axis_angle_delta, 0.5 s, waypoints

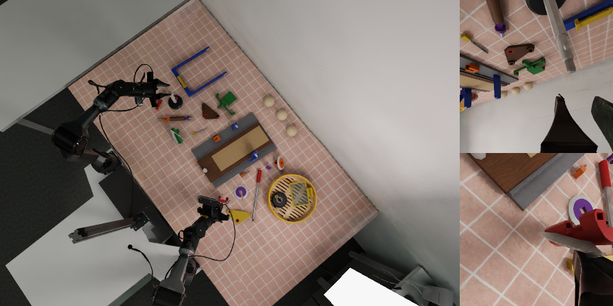R 283 -187 80, 58 5 -81, 57 -74 36, 2. L 414 340 189, 69 -27 -68, 51 84 19, 32. Camera 341 -178 1400, 9 11 -99, 78 -63 0

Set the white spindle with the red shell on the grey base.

right position: 0.0 0.0 0.0; gripper: 0.0
left position: -1.3 1.1 -2.8; rotation: -0.48 0.77 0.41 9.7; gripper: 3.3
